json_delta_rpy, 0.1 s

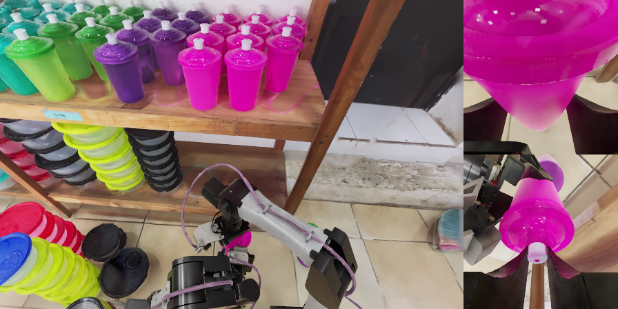R 223 2 144, -6 6 -100, 83 55 -2, 22. L 211 5 16, 99 -3 -14, -4 -100 -3, 70. Camera -55 33 849, 66 0 -75, 4 -100 3

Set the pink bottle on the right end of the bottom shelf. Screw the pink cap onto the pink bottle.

{"right": {"position": {"x": 0.3, "y": 0.6, "z": 0.1}, "rotation": {"roll": 0.5, "pitch": 0.0, "yaw": 8.2}, "grip": 0.00}, "left": {"grip": 0.33}}
